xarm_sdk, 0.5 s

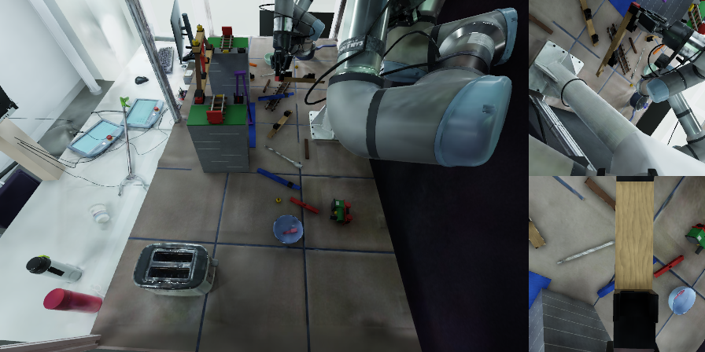R 353 181 441, 1 52 -86, -56 71 42, 31. L 84 391 776, -1 -78 -62, 57 -51 64, 38. Camera 384 1118 1019, 2 -57 -82, -100 -5 1
right.set_servo_cartesian([353.3, 181.1, 440.7, 153.6, 17.4, -150.0])
right.set_gripper_position(299)
left.set_servo_cartesian([84.3, 390.7, 776.1, 134.2, 27.2, 23.0])
left.set_gripper_position(369)

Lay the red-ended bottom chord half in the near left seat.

right.set_servo_cartesian([356.5, 165.7, 434.0, 165.4, 17.6, -138.9])
right.set_gripper_position(0)
left.set_servo_cartesian([84.2, 390.7, 776.0, 134.2, 27.2, 22.9])
left.set_gripper_position(372)
